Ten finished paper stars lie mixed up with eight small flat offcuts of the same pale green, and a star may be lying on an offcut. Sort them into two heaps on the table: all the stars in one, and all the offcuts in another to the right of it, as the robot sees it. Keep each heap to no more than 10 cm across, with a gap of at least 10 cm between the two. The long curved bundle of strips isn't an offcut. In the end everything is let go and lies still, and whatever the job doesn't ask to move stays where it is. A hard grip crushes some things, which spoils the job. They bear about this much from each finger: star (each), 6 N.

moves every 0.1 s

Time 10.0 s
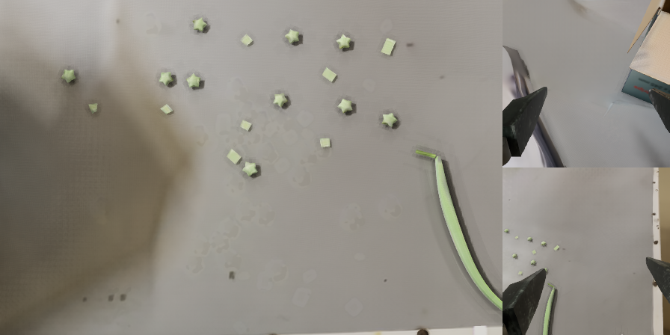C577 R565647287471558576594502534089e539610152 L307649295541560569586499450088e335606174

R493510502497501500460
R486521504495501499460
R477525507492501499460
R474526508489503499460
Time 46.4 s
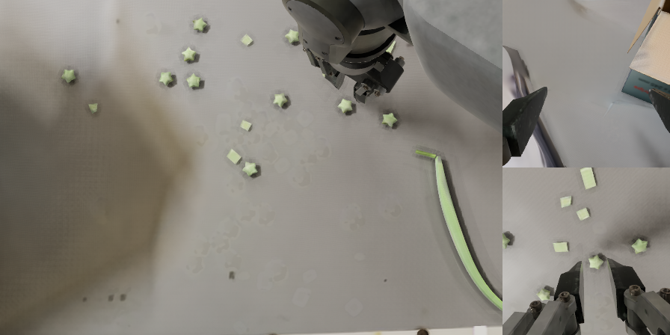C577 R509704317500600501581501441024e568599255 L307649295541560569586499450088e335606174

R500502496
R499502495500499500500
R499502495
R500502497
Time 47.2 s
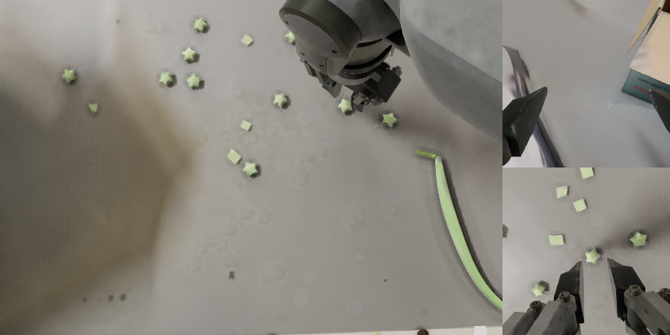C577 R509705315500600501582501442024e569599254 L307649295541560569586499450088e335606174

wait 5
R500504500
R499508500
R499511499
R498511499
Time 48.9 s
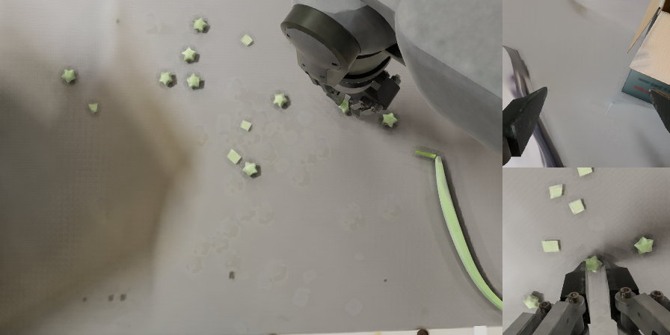C577 R509710315500600501581501442016e568601254 L307649295541560569586499450088e335606174

hold
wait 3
R500497500
R500493500
R500486501
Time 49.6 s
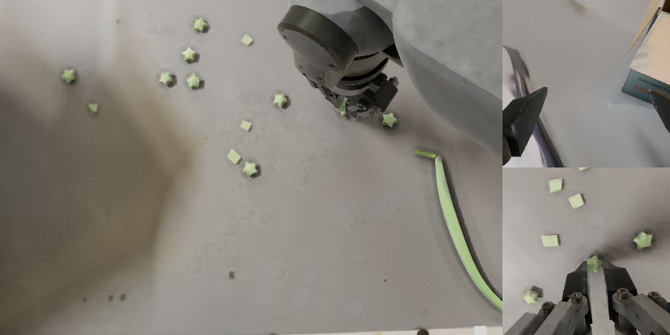C577 R508709314500600501582500442015e568601254 L307649295541560569586499450088e335606174

R501480503
R501486504
R500494503
R501498501
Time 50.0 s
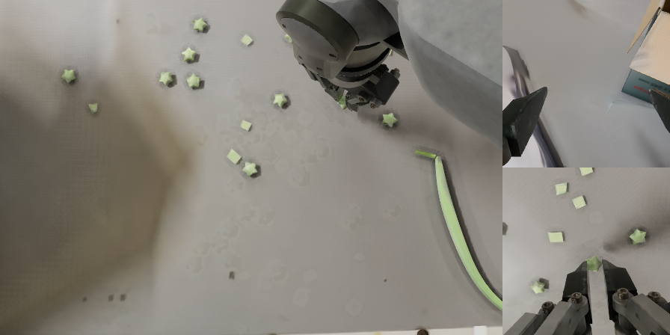C577 R508705314500600501582501442015e569599254 L307649295541560569586499450088e335606174

R501498501
R502498501
R502499501
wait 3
R491499506
R483498510500499500500
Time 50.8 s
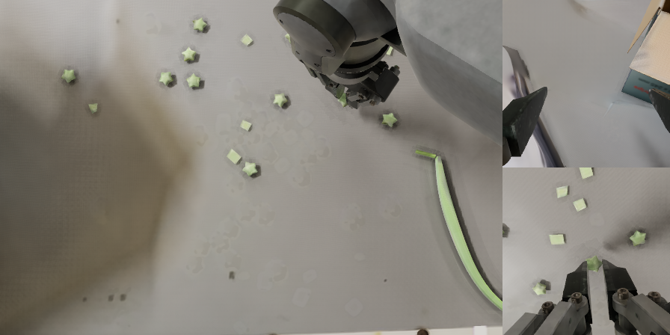C577 R508705315501600501581500442015e568599255 L307649295541560569586499450088e335606174

R471498515500497501500
R467499518500497501500
R471499515
R472500514500497500500
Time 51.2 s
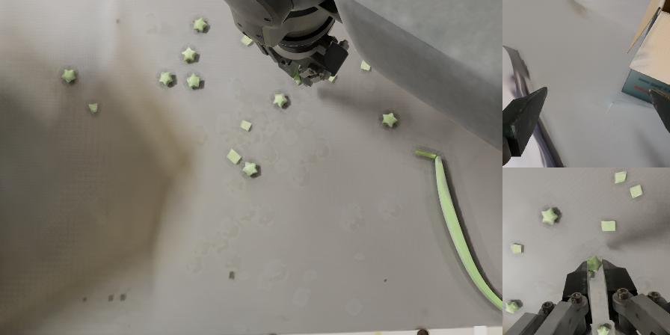C577 R497704321499600501583501444015e561603262 L307649295541560569586499450088e335606174

R470501516
R470501516500497500500
R471502516
R471503517500497500500
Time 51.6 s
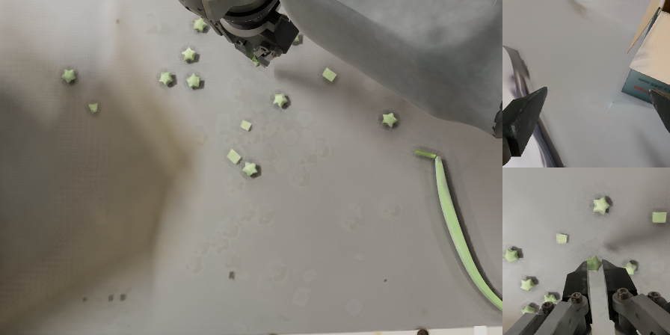C577 R486704327500600501585500447015e552606269 L307649295541560569586499450088e335606174

R472503515500497501500
R476502513
R486502508e488496512
R488502506500498500500e490495511
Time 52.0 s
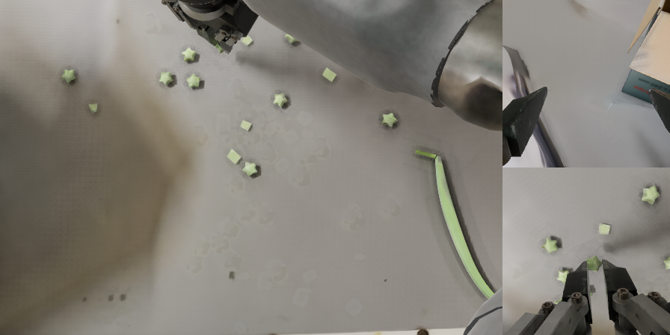C577 R476705331499600500586501449015e543606275 L307649295541560569586499450088e335606174

R489503508
R489502505
R490503504
R492504505501499500500
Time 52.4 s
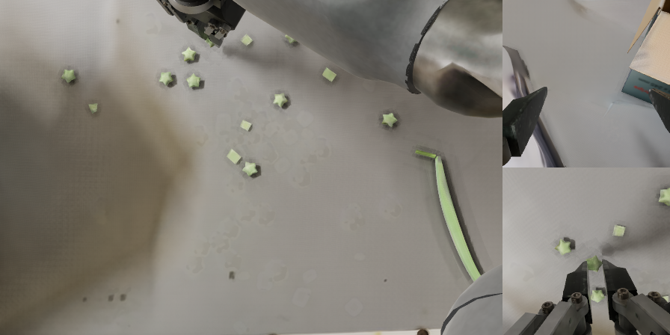C577 R473706333499600501586501449015e540606277 L307649295541560569586499450088e335606174

R491504504
R494505502
R496506501
R497506500e496498504
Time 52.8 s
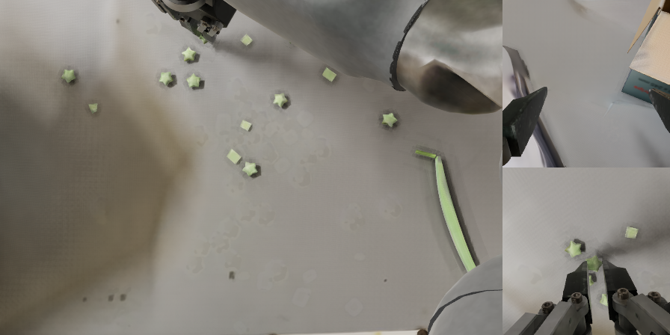C577 R471707335499600502586501450015e538607278 L307649295541560569586499450088e335606174

R498507499500499500505e496498504
R499507500500499499505
R499505500
R497502500
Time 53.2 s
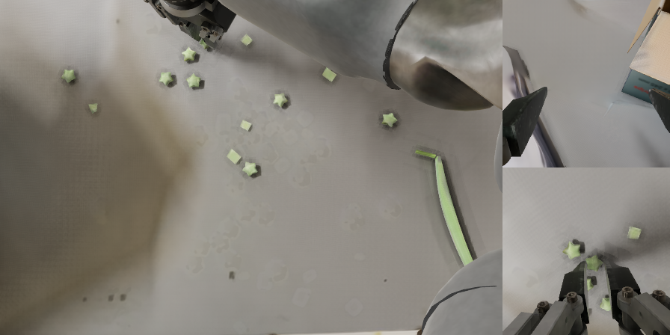C577 R471710334500600501587501450018e537606279 L307649295541560569586499450088e335606174

R498501500
R498501500
hold
hold
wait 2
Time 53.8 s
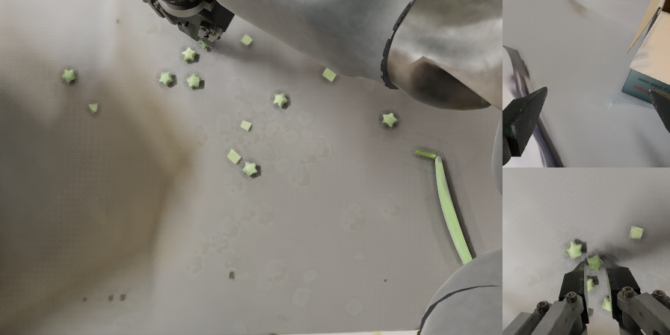C577 R471710334500600501587501450018e537606279 L307649295541560569586499450088e335606174

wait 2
R500494500500501500500
R501487500500502500500
R509485501500508501500
R517487502500514501500
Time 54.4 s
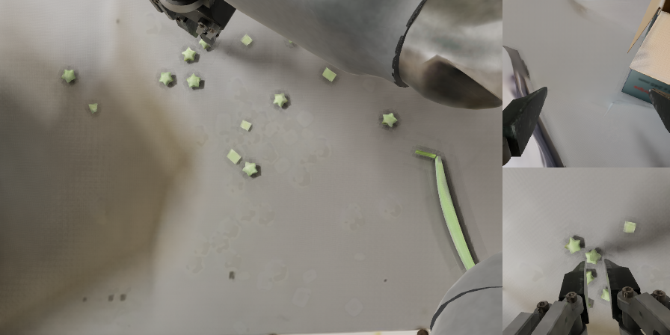C577 R471706334499600501585501447018e538606279 L307649295541560569586499450088e335606174

R514493501500510500500
R511498499500507500500
R512500498500509500500
R512500499499507500500
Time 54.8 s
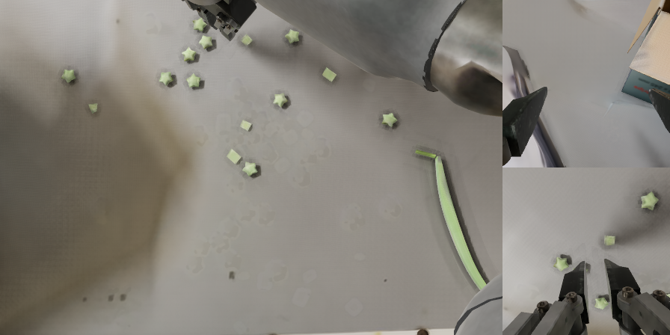C577 R477705335499600502576502434018e542605276 L307649295541560569586499450088e335606174

R509500498499506500500
R508500499500506500500
R509501498500505500500
R506501498499503500500
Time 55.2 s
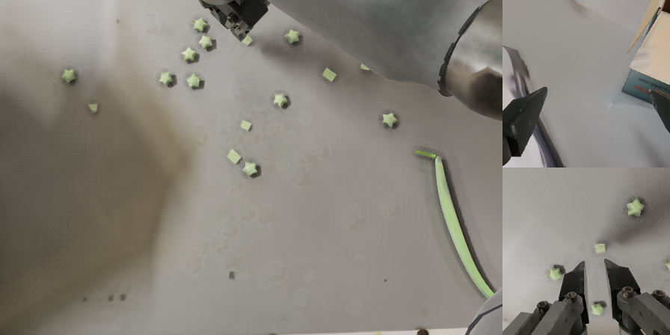C577 R480705335499600502571502430018e544605275 L307649295541560569586499450088e335606174

R505501499499503500500
R506501500500504500500
R506501499500504500500
R506502498
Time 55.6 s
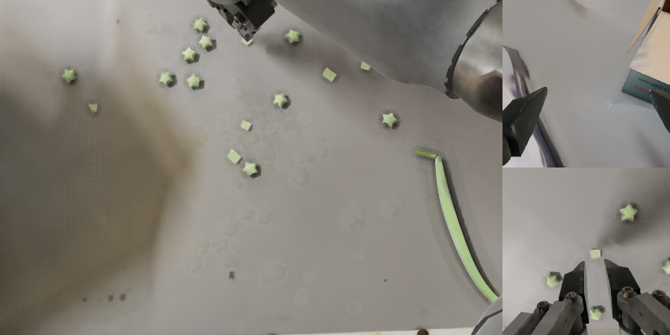C577 R482705335500600502568501427018e545606274 L307649295541560569586499450088e335606174

R503502499
R502502499
hold
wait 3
R502504500
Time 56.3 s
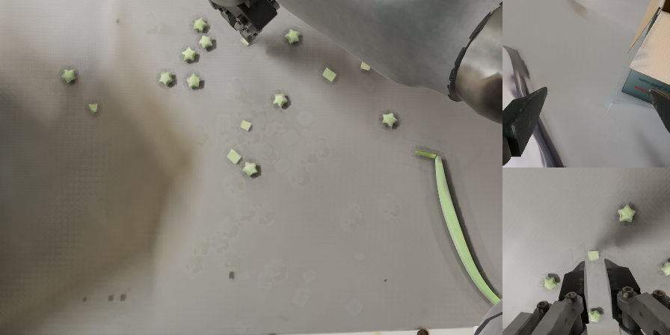C577 R482706335499600502568502427018e545606274 L307649295541560569586499450088e335606174

R501508501
R501510500
R499510499
R499508498
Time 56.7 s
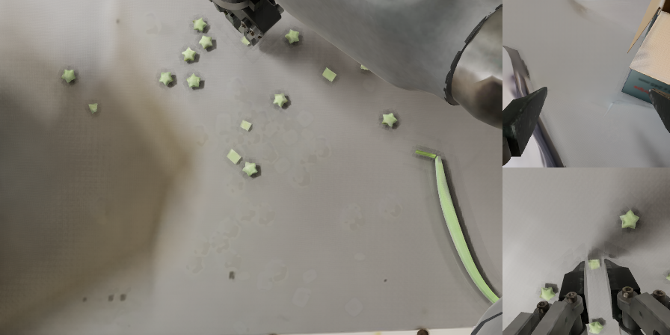C577 R483709335499600502567502426018e544607274 L307649295541560569586499450088e335606174

R499506499
R499505500
R499504499e496507497
R499503499500500499490e496507497
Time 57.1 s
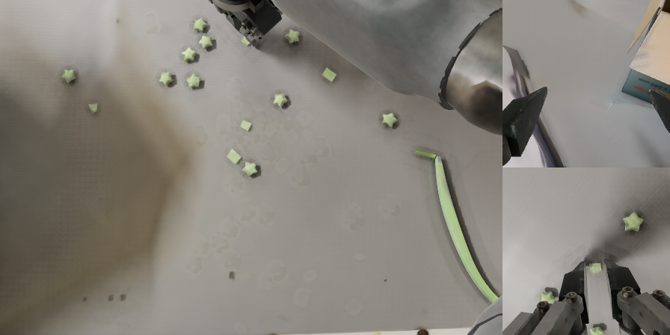C577 R483710336500600502567502426017e544608273 L307649295541560569586499450088e335606174

R498503497499500500490
R498502498499500500493
R498501498
R498501498
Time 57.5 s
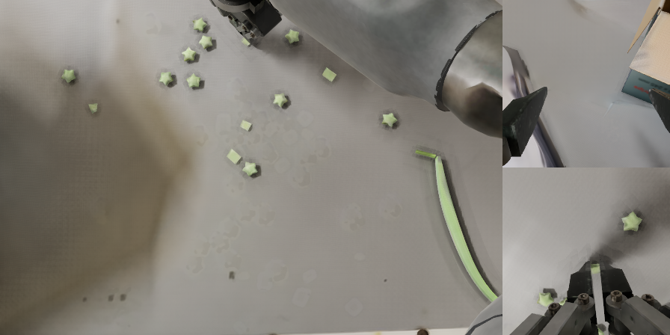C577 R483711335500600501567501426009e543609273 L307649295541560569586499450088e335606174

R498501498
R498501498
R498497498
R498493499
R499486499
R500479501
R500485503
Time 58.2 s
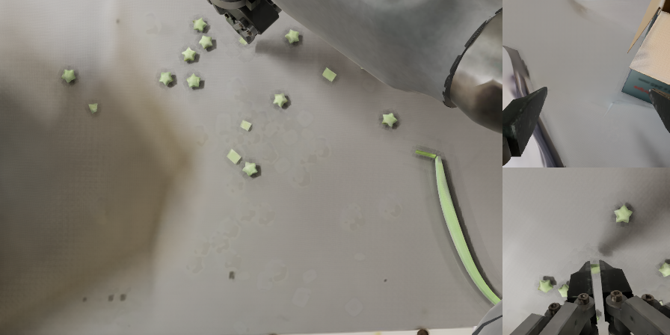C577 R483707334500600500567500426009e544608273 L307649295541560569586499450088e335606174

R499493503
hold
hold
R510496498500498500500
R519493496500497500500
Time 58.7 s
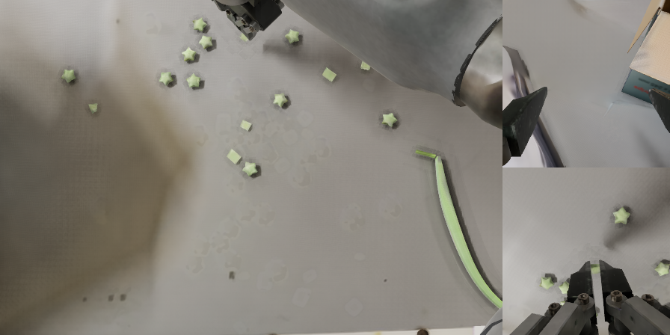C577 R485704334500600501569501427009e547606272 L307649295541560569586499450088e335606174

R530493494501496500500
R534494493501494500500
R527496494500496500500
R524500494500497500500
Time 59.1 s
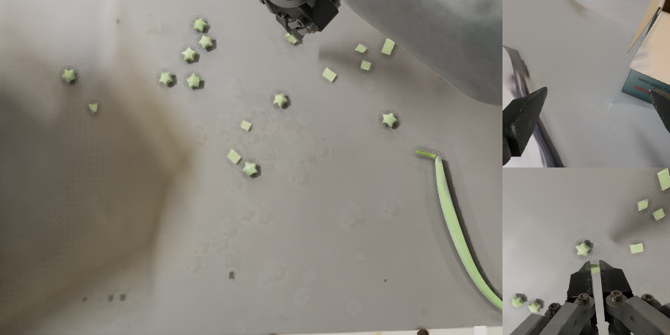C577 R496702332499600501573501432009e556603268 L307649295541560569586499450088e335606174

R525502493500495500500
R527505492500496499500
R523507493500497499500
R512505495
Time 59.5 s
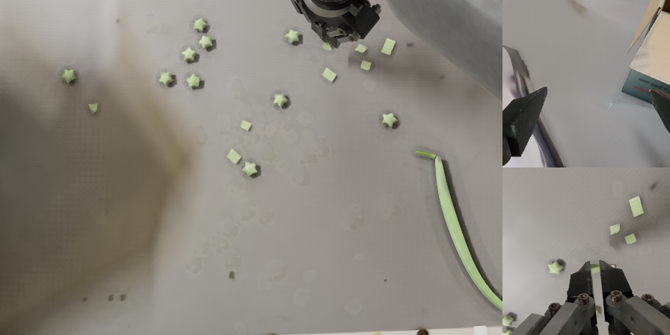C577 R505704330500600502577501436009e561601264 L307649295541560569586499450088e335606174

R510505496500498500500
R510506497
R510506496e502504494
R506506497499499500500e500505495
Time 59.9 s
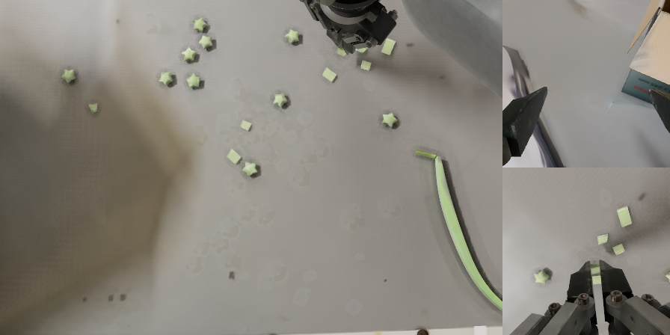C577 R509705330500600502578501437009e562601262 L307649295541560569586499450088e335606174

R505506497
R506506498500499500500
R504506499
R504506499
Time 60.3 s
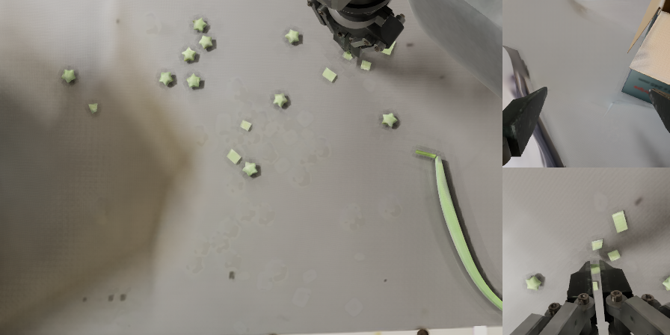C577 R511708329499600502578502438009e563602261 L307649295541560569586499450088e335606174

R503506498
R502505498500499499507
R502505498500499499507
R500503499500500500505
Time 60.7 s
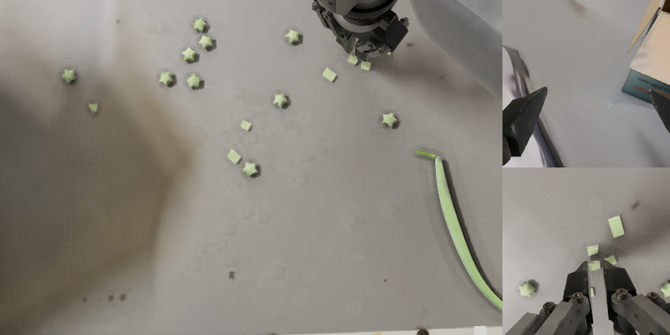C577 R512709329500600502579501438014e563602261 L307649295541560569586499450088e335606174

R500502499
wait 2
R499497499
R499493499
R504488490499501500510
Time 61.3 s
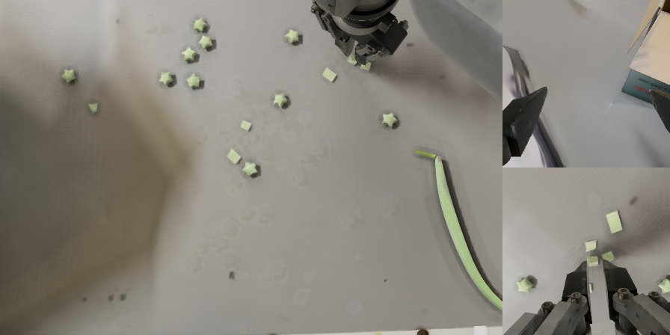C577 R512708327500600501579501438016e564601259 L307649295541560569586499450088e335606174

R509484482500502500510
R512488479501502500507
R511494476500502500500
R506498485
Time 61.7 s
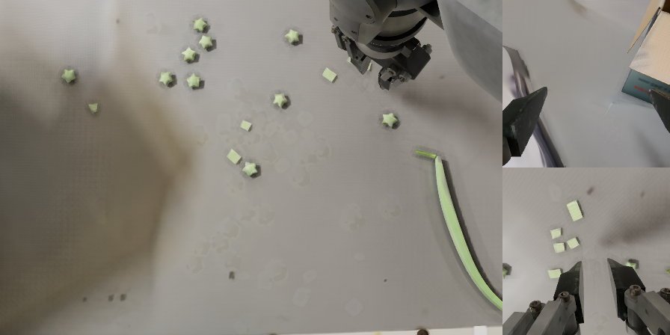C577 R516704320500600501577501436024e570598254 L307649295541560569586499450088e335606174

R504499488
R504500487500501500500
R504500489
R503501491
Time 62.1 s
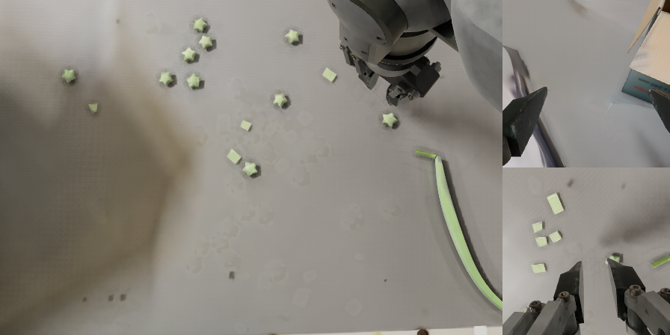C577 R518704316500600501576501435024e572597251 L307649295541560569586499450088e335606174

R503501492
R504501492500501500500
R503501493
R503502494
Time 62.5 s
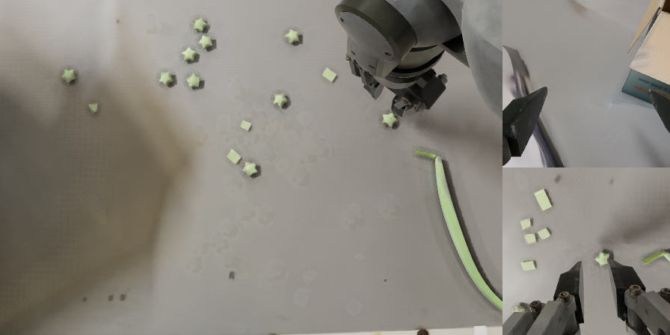C577 R519704313500600501575501434024e574596249 L307649295541560569586499450088e335606174

R502502494
R502501496
R502502496e501504495
R502503496e501504494
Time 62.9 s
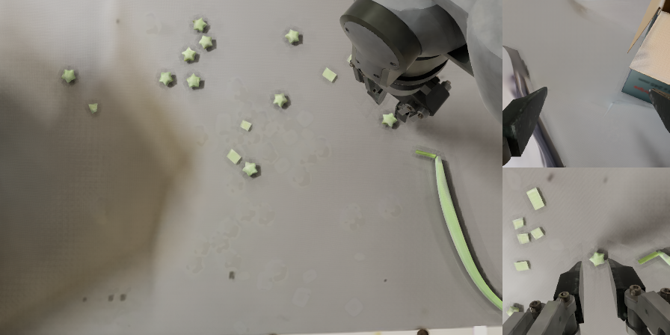C577 R520705312500600501575501434024e574596247 L307649295541560569586499450088e335606174

R501502495
R501501498
hold
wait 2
R499504500
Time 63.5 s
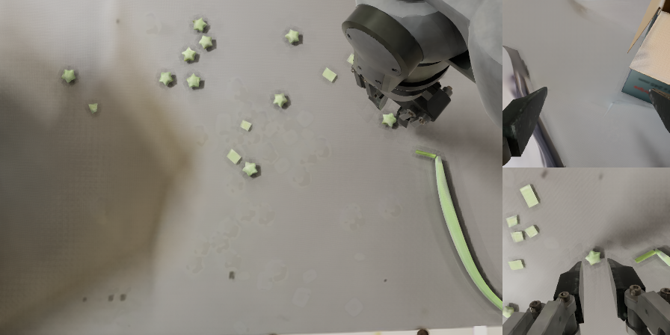C577 R520706311500600501575501434024e574597246 L307649295541560569586499450088e335606174

R499508499
R499510499
R499511499
R498508499
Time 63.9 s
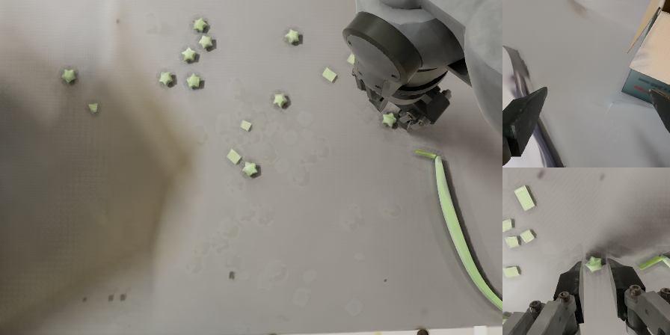C577 R520709311500600502575501434024e574598247 L307649295541560569586499450088e335606174

R498506498
R499503499500501500495
R499502499500501500495
R499501500500500500495
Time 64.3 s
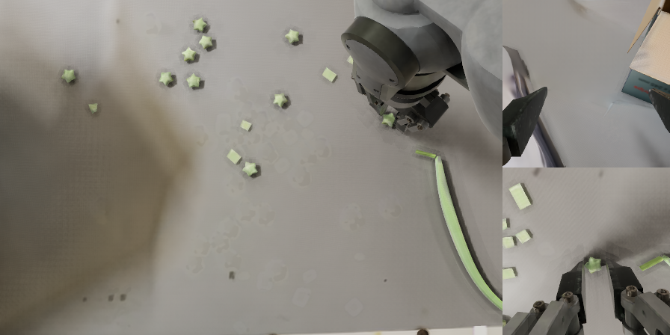C577 R520710311500600501575501434021e573598247 L307649295541560569586499450088e335606174

R499501500500500500495
R499500500500500500495
R498500500500500500495
hold
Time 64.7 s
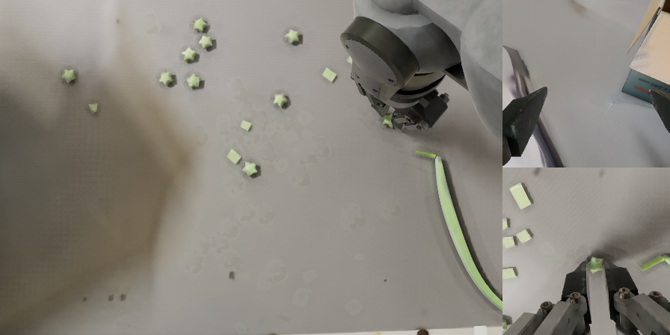C577 R520710311500600501575501434015e573598247 L307649295541560569586499450088e335606174

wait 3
R500497500
R500493500
R500486500
R502481502
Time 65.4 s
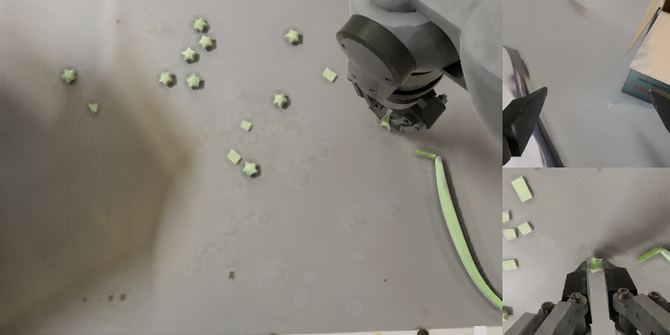C577 R519708310500600501575500434015e574598247 L307649295541560569586499450088e335606174

R502486503
R501494503
R501498501
R501499501
hold
R501498501
hold
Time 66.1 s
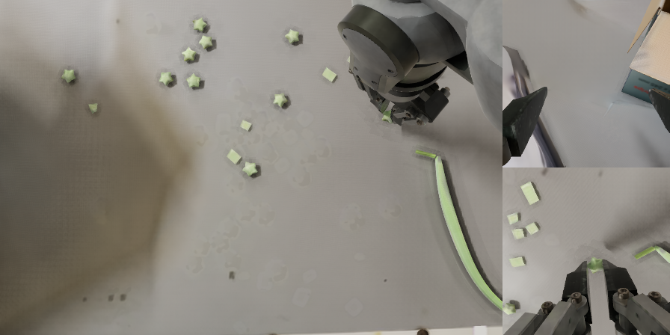C577 R520705311500600501575501434015e574597247 L307649295541560569586499450088e335606174

hold
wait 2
R491500503
R481499506
R469499510
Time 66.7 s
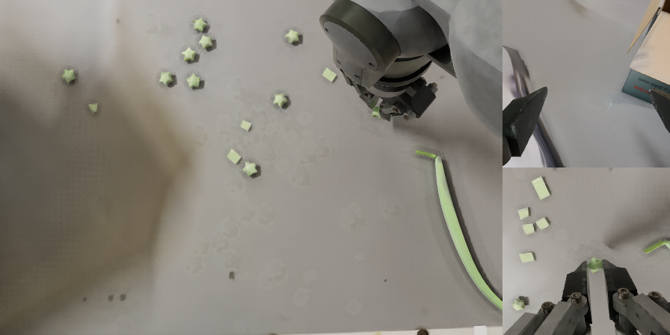C577 R515704312500600501574500433015e572598249 L307649295541560569586499450088e335606174

R465499513
R470500511
R470500511
R468501511
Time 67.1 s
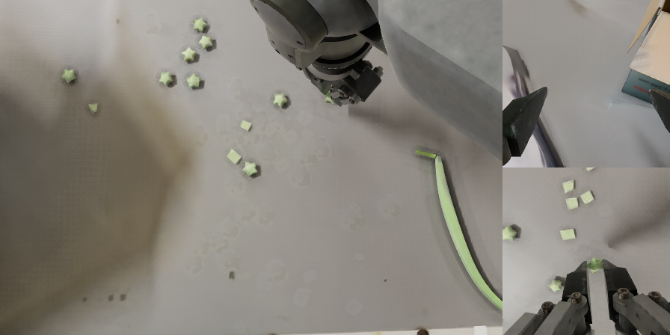C577 R503704316500600501574501433015e565603256 L307649295541560569586499450088e335606174

R462500513
R474500509
R475501509
R472502511
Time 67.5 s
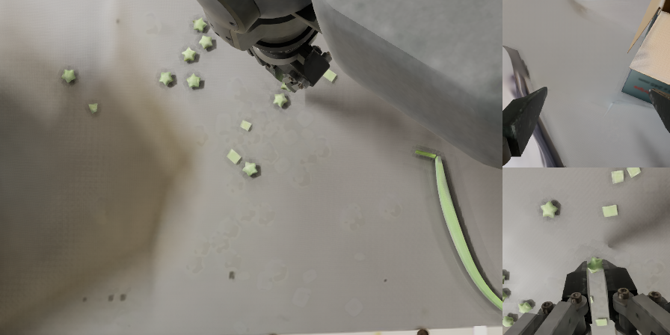C577 R492704320500600501574501433015e558607262 L307649295541560569586499450088e335606174

R463502512
R476501508
R477501508
R472503510e478500520
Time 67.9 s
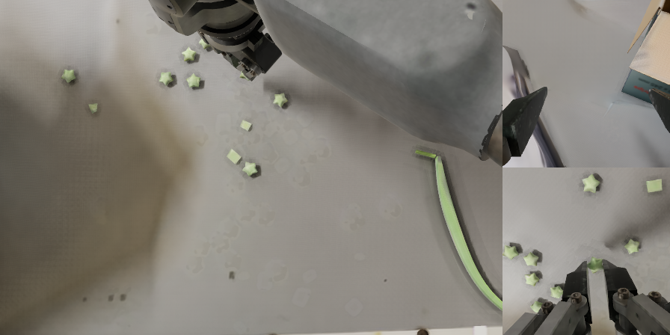C577 R481704324500600501574501433015e549609268 L307649295541560569586499450088e335606174

R473502508e482497518
R477502509
R476503510
R482502506
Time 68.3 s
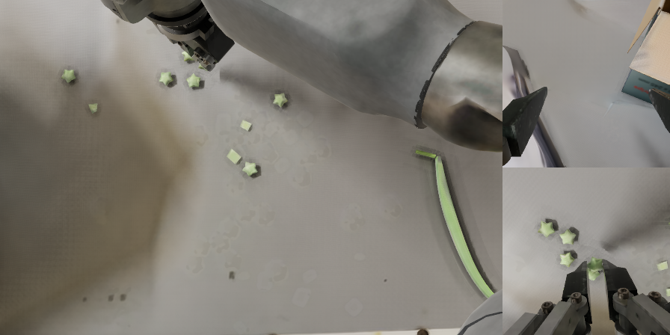C577 R471705327500600501575501434015e541609274 L307649295541560569586499450088e335606174

R486502505
R486503506
R486502504
R489502503e491496508
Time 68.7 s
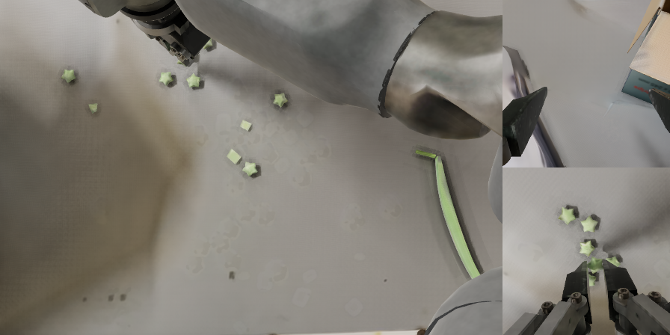C577 R466705328500600501575501433015e537610276 L307649295541560569586499450088e335606174

R490503503e491496508
R491502504
R492504503
R493505502
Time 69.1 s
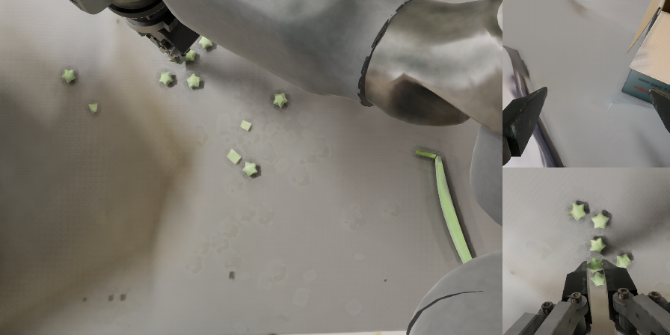C577 R463706329500600501575501433015e534609278 L307649295541560569586499450088e335606174

R493505501
R496506501
R498507500
R499507499
